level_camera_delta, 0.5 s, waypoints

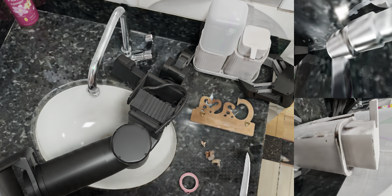R 254 726 355, -71 35 61, 65 -1 76, 78. L 101 732 397, 44 39 81, 24 -92 31, 0. Camera 750, 0 93 36, 100 0 0

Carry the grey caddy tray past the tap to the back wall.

R509493487500501501499 L491491493500500500513
